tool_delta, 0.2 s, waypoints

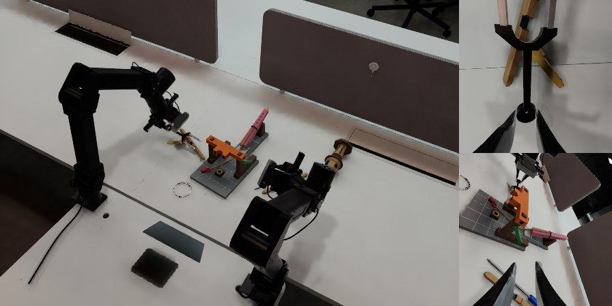R 128 974 814, -53 31 79, 42 -71 57, 21. L -211 1077 1101, 19 97 14, -58 23 -78, 23. Camera 1125, 0 74 67, 100 0 0

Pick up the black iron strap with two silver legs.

R500500500500500500501 L500503499499500500477
